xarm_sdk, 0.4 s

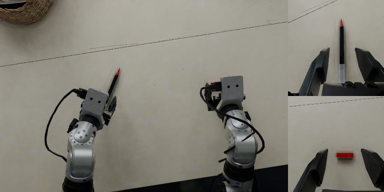R 401 -181 43, 69 -2 -72, -3 -100 0, 57. L 408 126 44, 61 -34 -72, -48 -88 1, 44. Camera 355 29 853, 5 -1 -100, -12 -99 0
right.set_servo_cartesian([401.1, -180.9, 43.0, -179.7, -43.6, -1.8])
right.set_gripper_position(590)
left.set_servo_cartesian([408.4, 126.3, 44.0, 179.1, -44.2, -27.8])
left.set_gripper_position(460)

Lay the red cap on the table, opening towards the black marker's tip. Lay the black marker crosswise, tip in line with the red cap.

right.set_servo_cartesian([404.2, -182.5, 32.5, -179.9, -43.6, -1.4])
right.set_gripper_position(579)
left.set_servo_cartesian([409.4, 125.1, 33.0, 179.1, -44.3, -27.8])
left.set_gripper_position(315)
